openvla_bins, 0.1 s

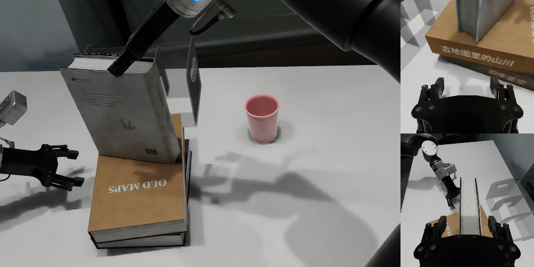R -107 -117 636, -60 37 71, 30 -71 63, 67. L -245 67 850, 83 14 53, 33 65 -68, 67. Camera 675, -15 -68 -71

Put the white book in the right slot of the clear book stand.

124 130 134 129 128 128 254 128 128 128 128 128 128 255
